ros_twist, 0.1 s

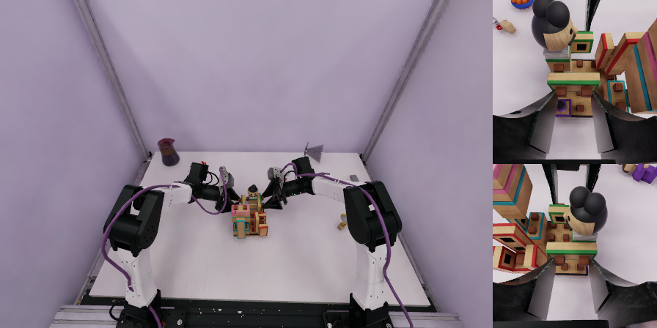R 385 -39 102, -6 95 -31, 100 6 0, 45. L 375 61 96, 3 -96 -29, -100 -4 3, 45. Camera -126 16 825, 70 2 -71, 2 -100 -1

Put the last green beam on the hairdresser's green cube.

right_twist: {linear: {x: 0.000, y: 0.000, z: 0.000}, angular: {x: 0.00, y: 0.00, z: 0.00}}
right_gripper: {position: 0.000}
left_twist: {linear: {x: 0.000, y: 0.000, z: 0.000}, angular: {x: 0.00, y: -0.04, z: 0.04}}
left_gripper: {position: 0.000}
